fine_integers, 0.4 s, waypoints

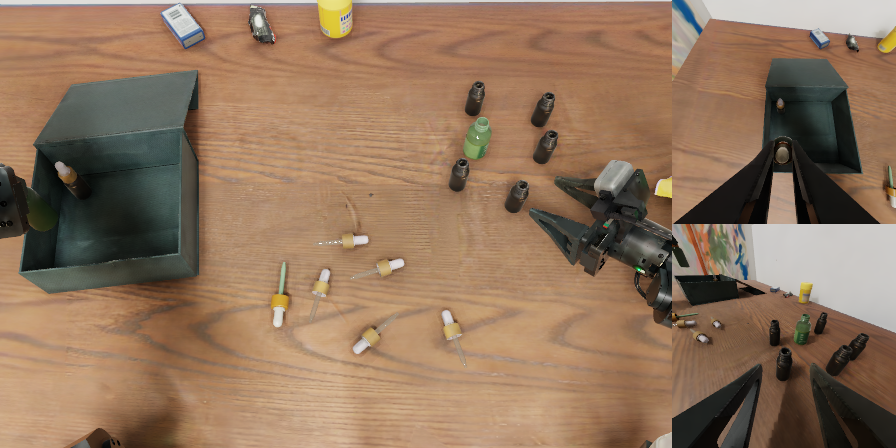R 361 -221 67, 62 76 -21, 78 -62 8, 50. L 292 386 190, 66 11 -74, 17 -99 0, 18. Camera 6 -4 711, 44 7 -90, 5 -100 -5
36051,-22124,6673,-18750,-9825,-15814,5048,29164,38586,18980,-28680,-2464,-11087,1826

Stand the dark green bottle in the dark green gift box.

35821,-22142,4196,-19577,-8629,-15096,5138,28882,38760,16467,-28924,-2515,-10517,384
